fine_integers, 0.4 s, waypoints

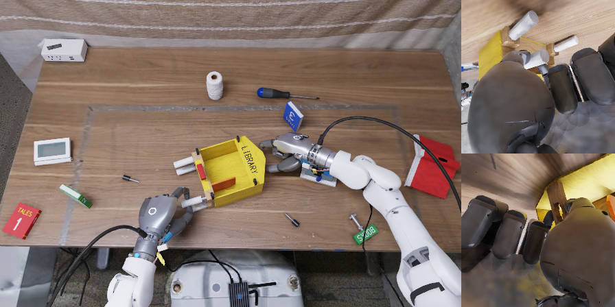R 546 -75 43, -20 67 -71, -96 -28 0, 20, tips -34 -151 231, -31 -177 232, -14 -149 134, 6 -152 126, 27 -156 120. L 411 138 73, 40 -44 -80, 90 34 26, 15, tips -37 154 229, -39 177 229, -9 137 133, 10 139 129, 36 142 125. Camera 108 25 1037, 43 -1 -90, -1 -100 0
54572,-7478,4334,-20400,15253,8352,1976,-3359,-15096,23060,-3078,-17730,23155,-1426,-14904,13446,602,-15163,12554,2672,-15562,12017,41065,13801,7340,15147,20048,-1552,1522,-3725,15424,22866,-3880,17680,22908,-909,13741,13257,1016,13944,12898,3609,14204,12543

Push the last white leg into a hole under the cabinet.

54553,-7464,4333,-20398,15259,8343,0,-3363,-15072,23082,-3075,-17724,23153,-1426,-14904,13446,602,-15163,12554,2672,-15562,12017,41380,12274,7340,15142,20029,-1625,0,-3731,15412,22873,-3877,17673,22904,-913,13747,13248,1016,13944,12897,3606,14208,12536
